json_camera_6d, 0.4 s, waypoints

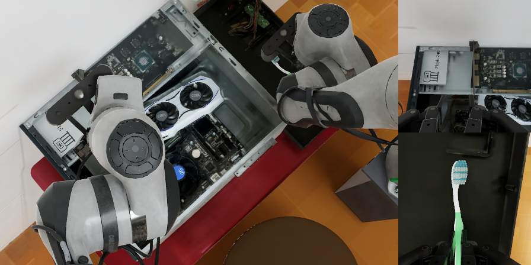R 239 -117 1262, 5 21 98, 70 -71 11, 11. L -174 -17 979, -28 -11 95, 73 -68 13, 35. Camera 1250, 0 -20 -98
{"right": {"position": [0.239, -0.117, 1.262], "rotation": [-0.717, -0.673, 0.182, 0.695, -0.710, 0.113], "gripper": 0.011}, "left": {"position": [-0.174, -0.017, 0.979], "rotation": [-0.629, -0.729, -0.270, 0.725, -0.675, 0.135], "gripper": 0.035}}

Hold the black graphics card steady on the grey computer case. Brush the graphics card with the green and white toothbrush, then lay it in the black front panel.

{"right": {"position": [0.234, -0.111, 1.265], "rotation": [-0.721, -0.667, 0.188, 0.692, -0.710, 0.134], "gripper": 0.000}, "left": {"position": [-0.174, -0.017, 0.980], "rotation": [-0.628, -0.727, -0.279, 0.725, -0.676, 0.131], "gripper": 0.035}}
